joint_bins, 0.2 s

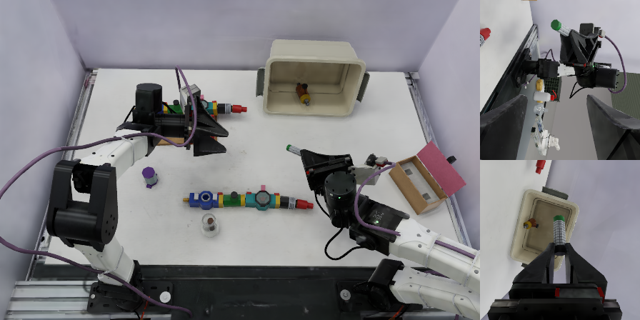R joints 50 52 32 1 44 88, 273 -120 230, 97 7 -23, 20 29 93, 15. L joints -9 96 61 2 75 -60, 315 81 235, 5 -99 -15, 3 -14 99, 60. Camera -184 49 954, 52 -1 -85, -1 -100 1

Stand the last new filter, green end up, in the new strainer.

132 143 124 155 123 132 0 129 128 129 126 128 130 162
